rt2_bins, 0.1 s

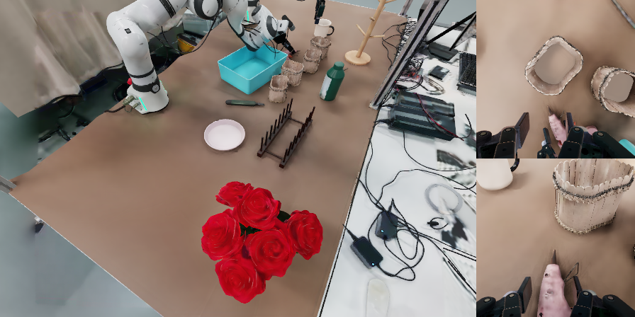R 432 249 30, 48 51 -71, 72 -70 -1, 51. L 531 297 204, 0 0 -100, 37 -93 0, 46. Camera 826 -1098 776, -30 50 -81, 87 49 -2

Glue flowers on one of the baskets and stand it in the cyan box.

0 129 128 126 128 128 128 104 128 128 128 128 128 128 122
